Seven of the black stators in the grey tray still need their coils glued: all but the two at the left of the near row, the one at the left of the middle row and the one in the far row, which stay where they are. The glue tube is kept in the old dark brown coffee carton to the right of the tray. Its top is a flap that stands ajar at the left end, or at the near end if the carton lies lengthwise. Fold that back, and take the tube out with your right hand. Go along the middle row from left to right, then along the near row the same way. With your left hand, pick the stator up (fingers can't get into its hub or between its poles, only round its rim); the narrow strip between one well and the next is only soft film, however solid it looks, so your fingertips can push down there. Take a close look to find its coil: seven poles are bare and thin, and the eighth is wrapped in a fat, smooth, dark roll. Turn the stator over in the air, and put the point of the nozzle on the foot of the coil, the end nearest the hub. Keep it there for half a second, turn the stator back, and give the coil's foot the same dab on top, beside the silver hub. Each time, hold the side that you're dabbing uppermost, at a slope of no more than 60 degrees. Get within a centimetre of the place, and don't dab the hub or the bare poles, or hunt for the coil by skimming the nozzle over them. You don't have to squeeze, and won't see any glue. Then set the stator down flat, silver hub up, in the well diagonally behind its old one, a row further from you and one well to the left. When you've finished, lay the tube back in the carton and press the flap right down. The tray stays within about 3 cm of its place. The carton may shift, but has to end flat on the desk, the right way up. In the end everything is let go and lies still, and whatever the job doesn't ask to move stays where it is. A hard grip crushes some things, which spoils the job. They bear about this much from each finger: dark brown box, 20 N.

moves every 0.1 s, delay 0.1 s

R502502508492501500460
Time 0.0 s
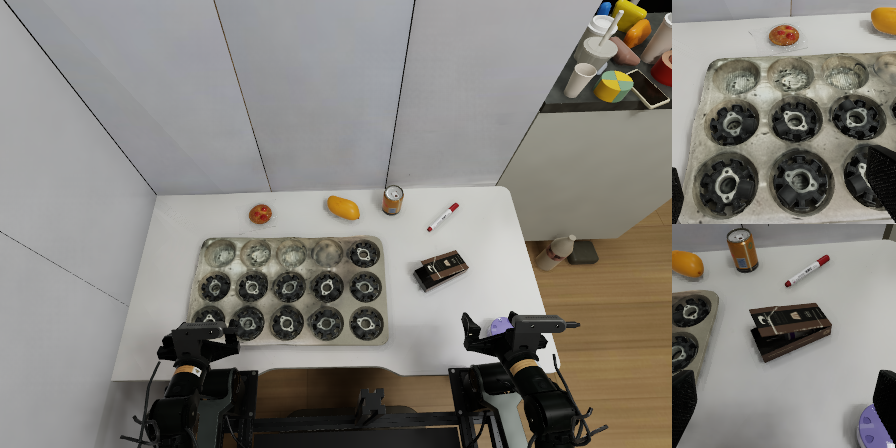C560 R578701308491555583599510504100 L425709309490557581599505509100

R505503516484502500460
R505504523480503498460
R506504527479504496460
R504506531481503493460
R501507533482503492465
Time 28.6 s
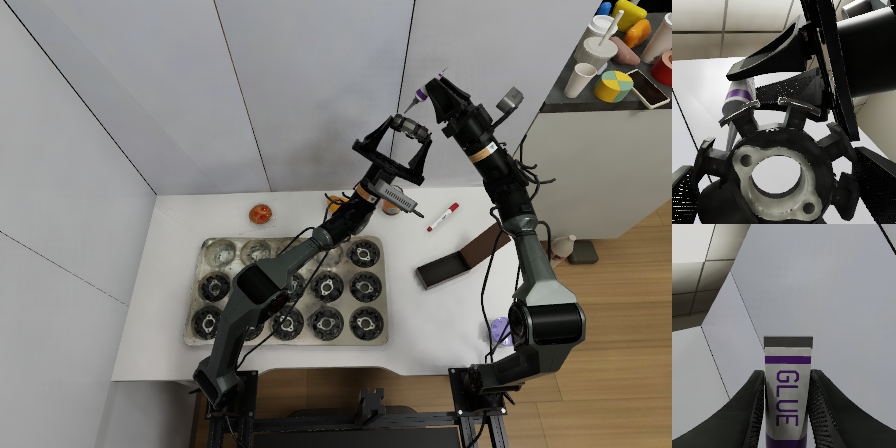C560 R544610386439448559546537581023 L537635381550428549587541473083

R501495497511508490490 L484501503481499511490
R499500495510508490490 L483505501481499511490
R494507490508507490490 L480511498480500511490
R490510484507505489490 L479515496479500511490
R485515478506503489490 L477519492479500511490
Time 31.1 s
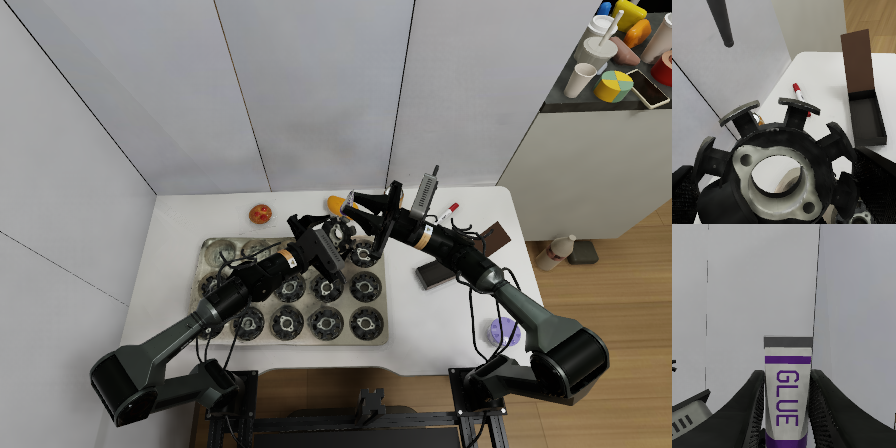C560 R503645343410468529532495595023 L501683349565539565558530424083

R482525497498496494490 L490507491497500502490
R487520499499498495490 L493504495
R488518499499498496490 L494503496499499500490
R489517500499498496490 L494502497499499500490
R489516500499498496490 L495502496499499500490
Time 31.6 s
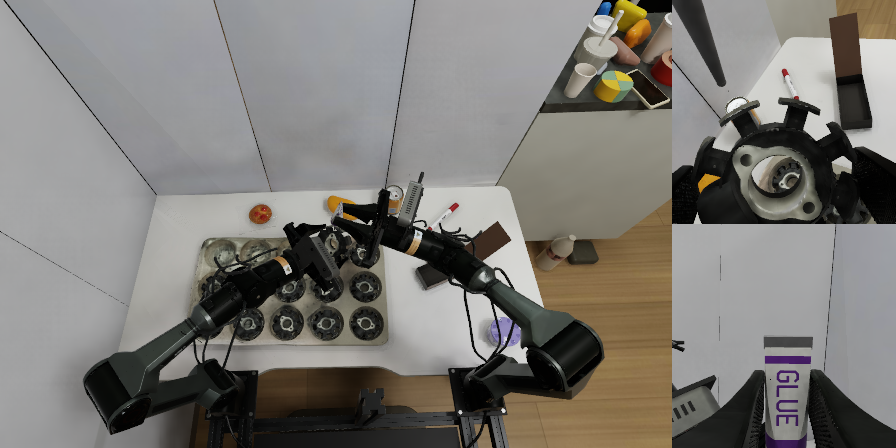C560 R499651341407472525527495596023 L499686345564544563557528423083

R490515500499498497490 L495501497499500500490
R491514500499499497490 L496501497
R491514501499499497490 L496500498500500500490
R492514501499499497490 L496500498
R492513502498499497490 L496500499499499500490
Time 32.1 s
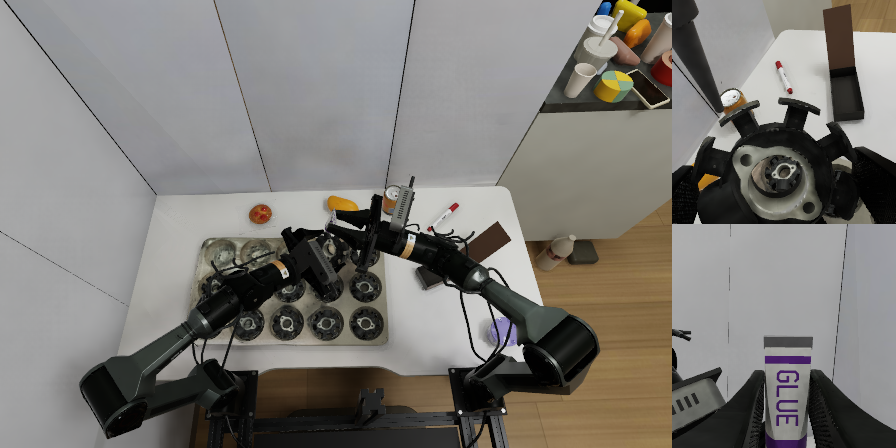C560 R496654340406474522524495597023 L497688343564546561556527422083

R494511503499500497490 L497499500
R496509504 L498498501
R497508505 L498496502
R498508505 L499496502
R498508505 L499496503
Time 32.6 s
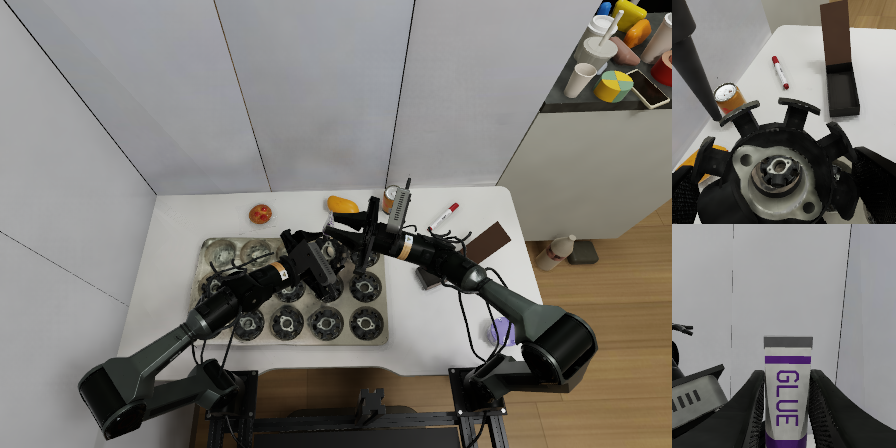C560 R495655339406475521523495597023 L497689342564547561556526421083

R498507505 L499496503
R498506504 L499496502
R498504502 L499496502
R499503502 L499496502
R500502502 L500497502
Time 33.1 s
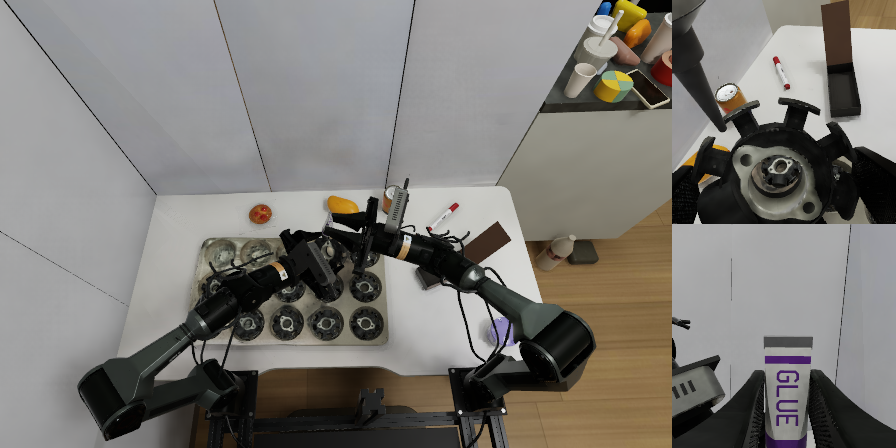C560 R494656340405476522524495597023 L497689343564547561556526421083

L500498502
L500498501
hold
hold
hold
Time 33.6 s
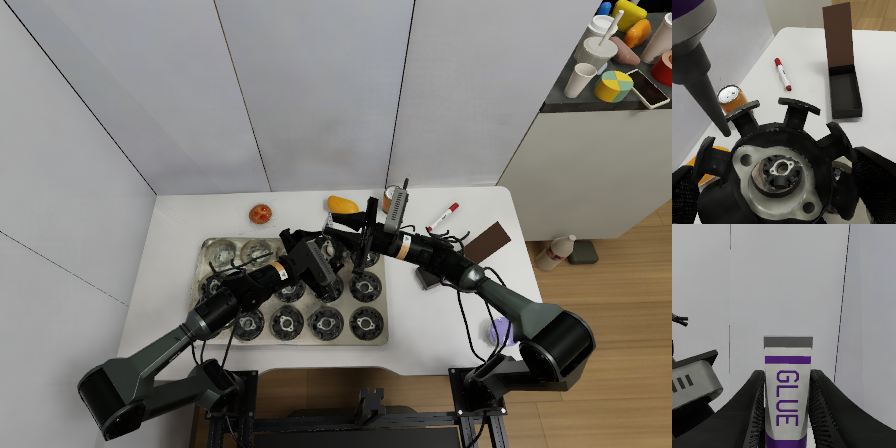C560 R494657340405477522524495597023 L497689343564546561556526422083

R497504500
R494509501
R492513502499499501490
R492514502
R492512501
R493511500
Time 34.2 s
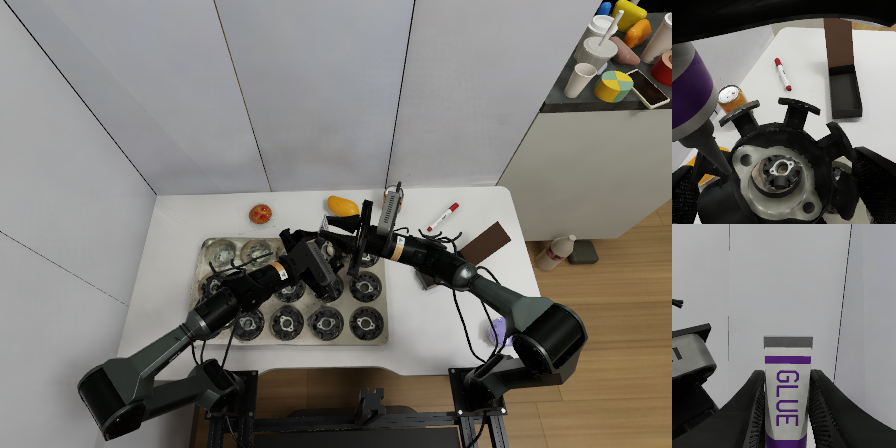C560 R491663341405479522524495597023 L497688343564546561556526422083

R494510500
R495509500
R496506499
R500504500
R503503502
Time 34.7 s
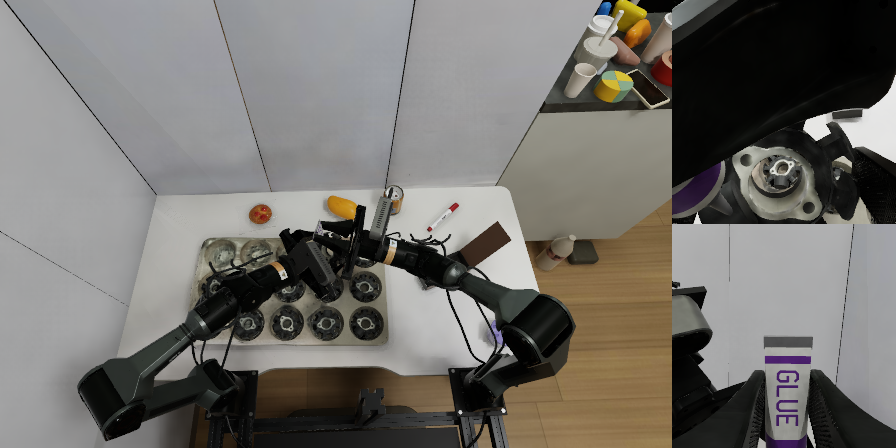C560 R488667341405478521523495597023 L497688343564546562556526422083

R503502502
R505503504
R506505505
R506505505
R505505506
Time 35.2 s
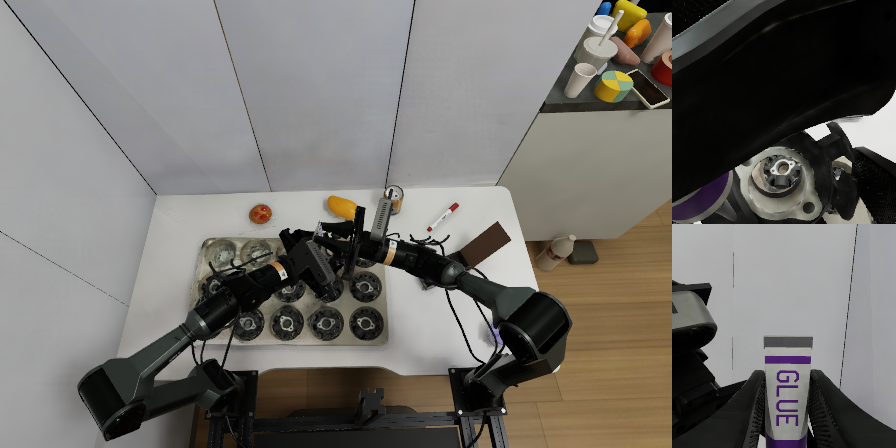C560 R489668341405476520521495598023 L497688343564546562556526422083

R505505505
R504505505
R504505506
R504505506
R504505505
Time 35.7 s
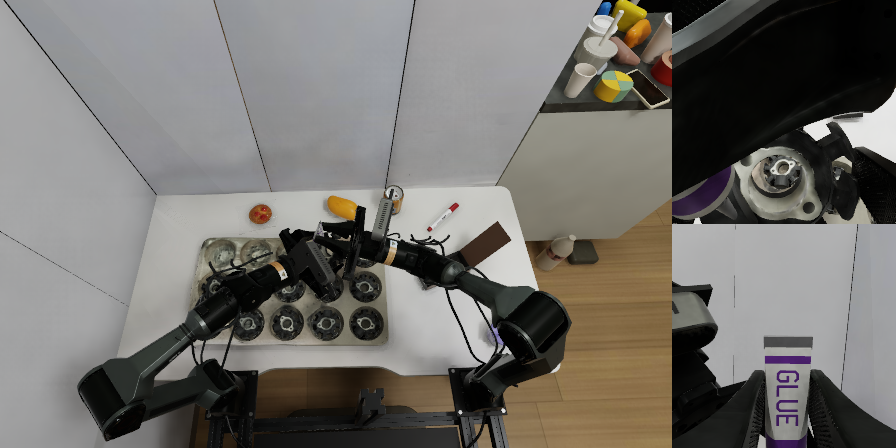C560 R489667341405475519521495598023 L497688343564546562556526422083

R503505505
R502505505500503498490
R502505505500503498490
R501504505
R501502504
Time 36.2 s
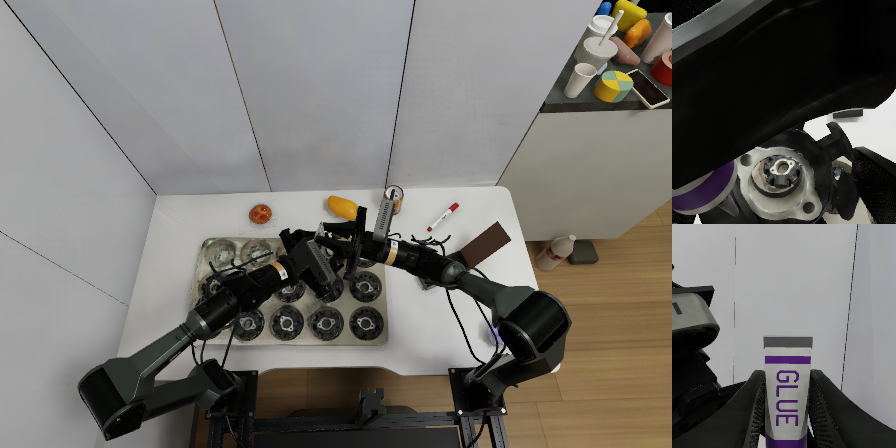C560 R490668341405475519521495598023 L497689343564547562556526422083

R501502503
R501502503
R501502503
R501502503
R501502503
R501502503
R501502503
R504490499
R506477496500501499490
R514468494 L496504508499498501490
R520461491 L491509516497495503490
R522458488 L489513520496494504490
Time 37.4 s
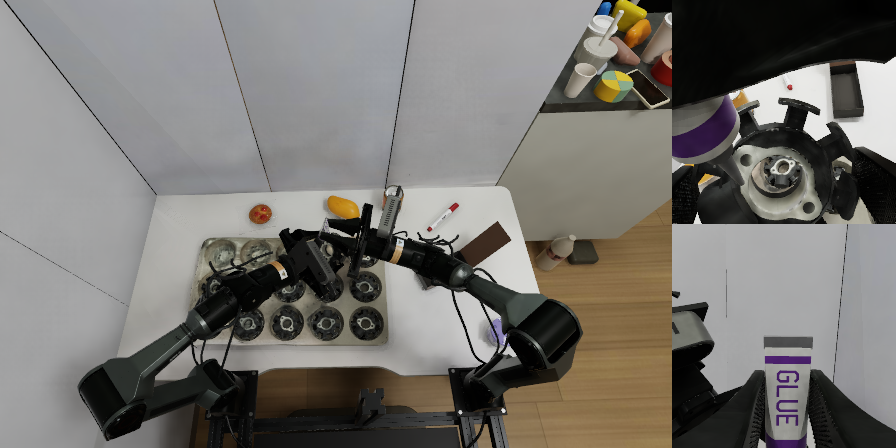C560 R494663342405479524526496597023 L495688345562546563558527423083

R522455492499498504490 L487519522493492505490
R521452496498498506490 L486526523492492506490
R516457496498498506490 L488526519492493505490
R513460501497498507490 L485528520491493506490
R511462506497499508490 L481529523490491506490
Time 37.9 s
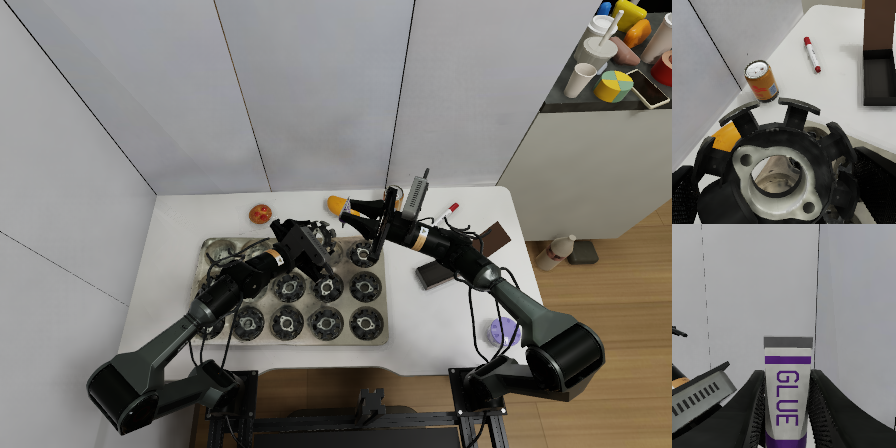C560 R504652347408478532532501595023 L489693354553552567565525429083

R513460510496499509490 L477531525489490506490
R513461512496499509490 L475532525488489506490
R514462512496499509490 L474533524488489506490
R513464512496499509490 L473533522488489505490
R514465512496499509490 L471533520488490505490
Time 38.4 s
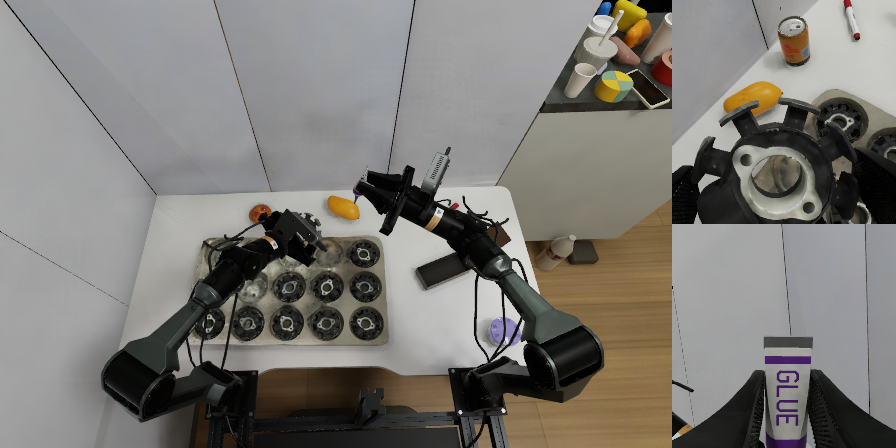C560 R513641358413472541539511591023 L478702366539563568575521438083

R515464511496499509490 L470533519488490505490
R517463510496499510490 L469533518488490504490
R517463510496499510490 L469533516487489504490
R518462509497499510490 L470532513487490503490
R520462509497499510490 L471531511488490503490
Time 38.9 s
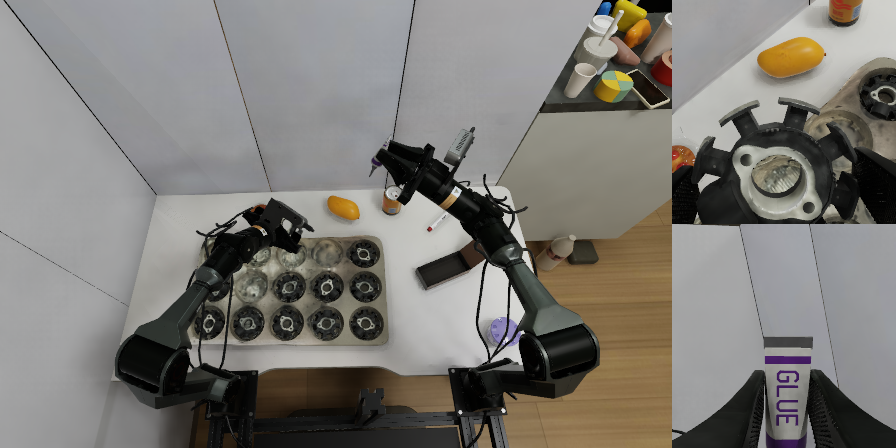C560 R523631369420467550544523587023 L464711375525572565583518448083

R513468503498498508490 L478527506490493502490
R514468501498498508490 L478526505490493502490
R516466502498498509490 L475528505489492502490
R512469499499497508490 L479525503490493501490
R513468499499497508490 L476526502490493501490
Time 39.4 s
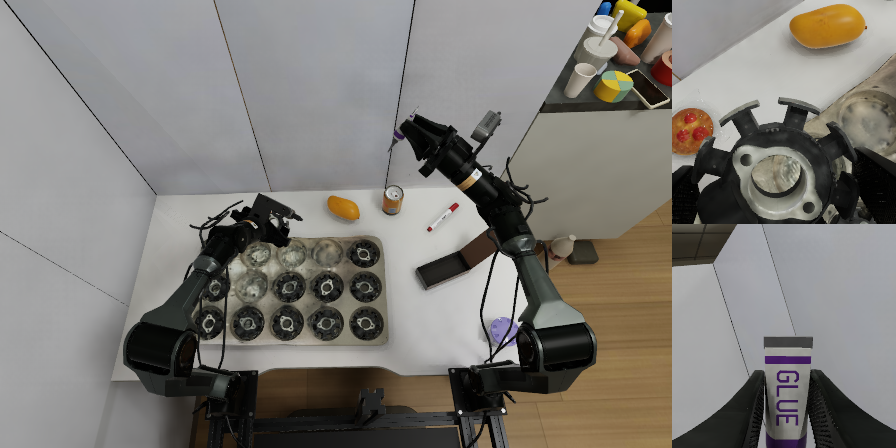C560 R534622377427462557547533582023 L454718379517577561589515457083

R516466499500497508490 L473527502489492502490
R512469497500497507490 L479525501490494502490
R514469497500497508490 L477526500489493501490
R516467497500497508490 L473528500489492501490
R512470495500497507490 L478525498490493500490
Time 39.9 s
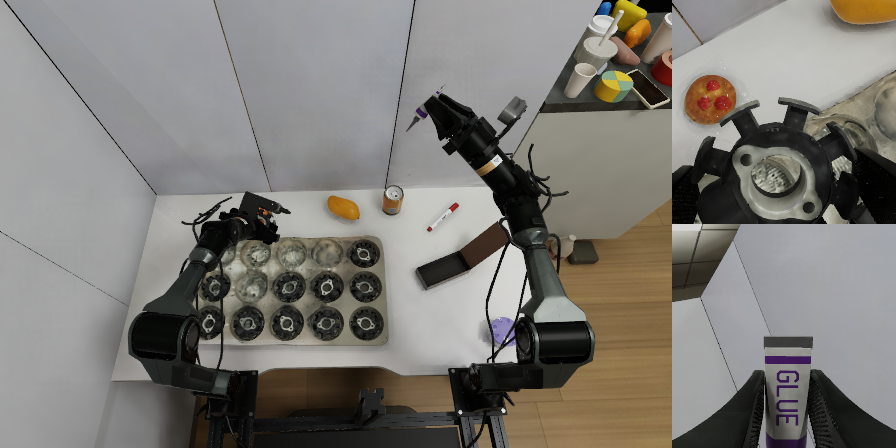C560 R545614382434457562547540578023 L444724382510582556593513465083

R514468494500497508490 L476526497489493500490
R516467494500497508490 L473528496488492500490
R512471493501496507490 L478525495489494500490
R501479490501495504490 L475527494489492500490
R492485488502494501490 L471529493488491500490
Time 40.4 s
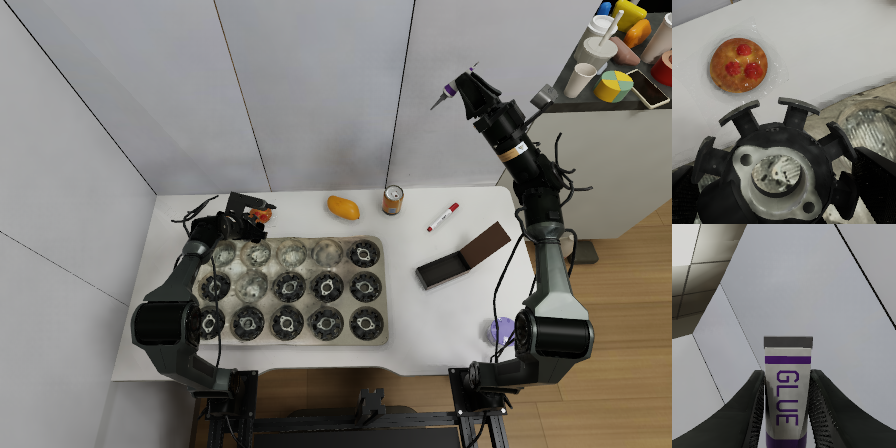C560 R556606384441453566546547575023 L433730383504586550596511474083

R488488488502494500490 L466531492487490499490
R487488488503494500490 L463533490486489499490
R486488487503494500490 L464533488486489499490
R486489487503494500490 L465533486486489498490
R488490488503495500490 L467534484486489498490
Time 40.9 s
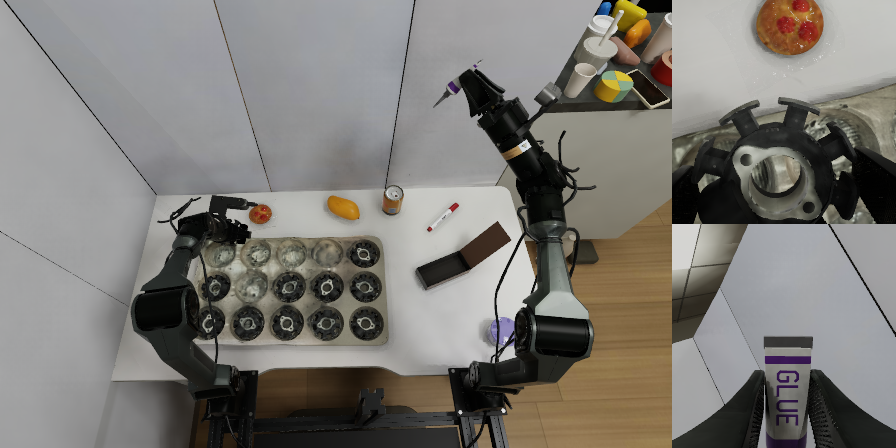C560 R556605384440453565545547576023 L417739382497591541599508489083

R490493490502496500490 L468535483486490497490
R493495492502497500490 L475541484488492497490
R496497495 L482546485490494498490
R498497496 L492549487492497498490
R500498497 L500551489494499498490
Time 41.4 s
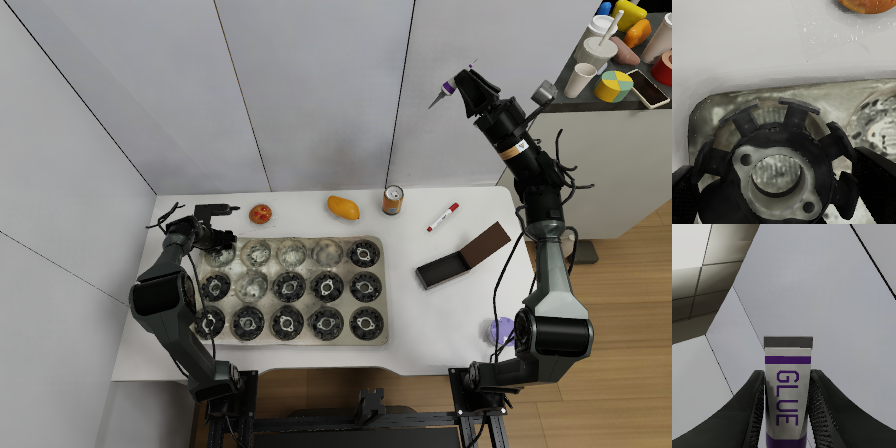C560 R553604382438452562542546578023 L405751380494595532600506500083

R500498498 L503547489494500498490
L504542489495500498490
L504536489495500498490
L504532489495500498490
L504525488495500498490
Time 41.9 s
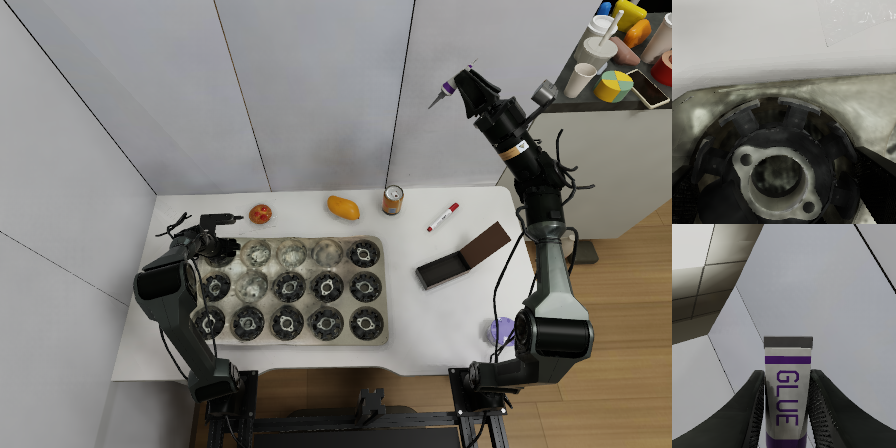C560 R553604382438452562542546578023 L405763380494595532600506501083

L504519487494500498490
L504514488495500498514
L504513488495500498511
L504512488495501498507
L505513488495501498500
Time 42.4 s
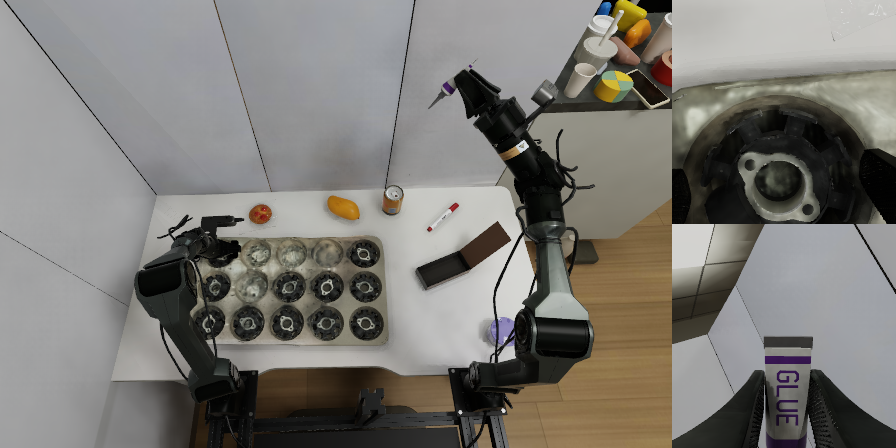C560 R553604382438452562542545578023 L405765380494595532600506501092

L505512488495500498500
L504512489495500498500
L505494491496500499500
L505475495497500499500
L505463498
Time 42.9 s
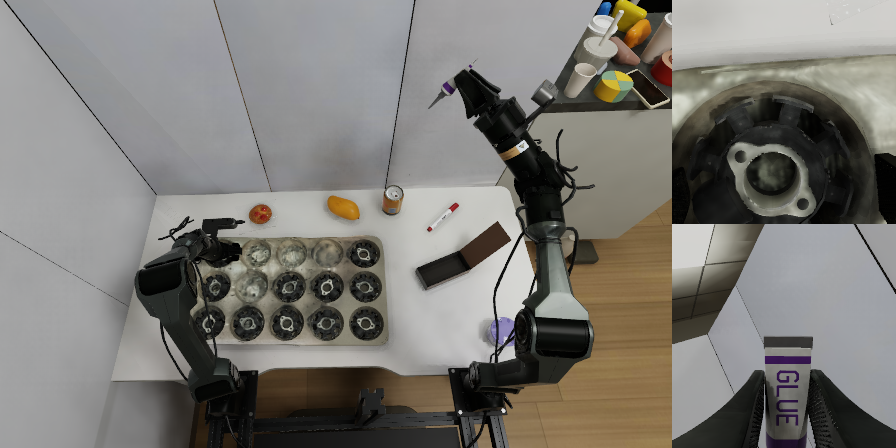C560 R553604382438451562542545578023 L406765378496596528600504502093

L517465498498501500507
L529473498499501500507
L537483494
L539489490498501501500
L538493486
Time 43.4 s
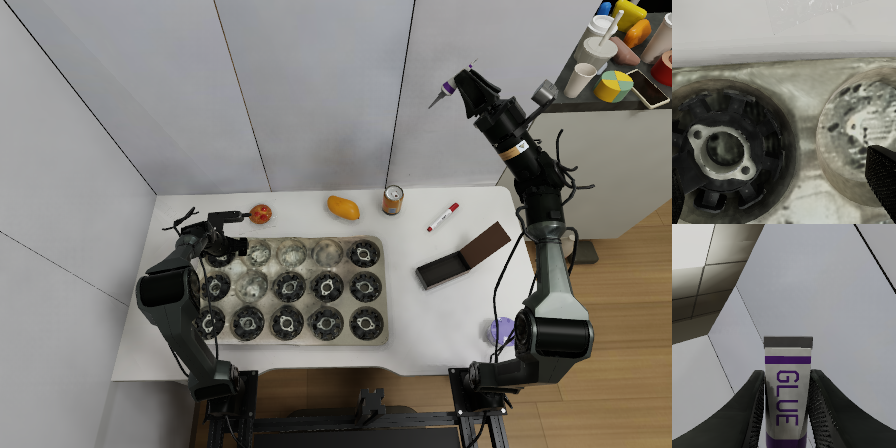C560 R553603382438451562542545578023 L417756376497597526600502501099

L538494485
L537495484
L536494483499500501500
L535494483
L535493483
